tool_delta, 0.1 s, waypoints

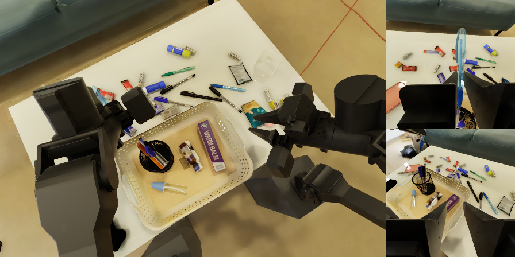R 139 429 123, -72 62 30, 44 7 90, 26. L -176 425 148, -21 76 62, 87 -15 48, 7. Camera 651, 0 97 26, 100 0 0

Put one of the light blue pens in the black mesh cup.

R501499500500500500501 L429526441479557513493
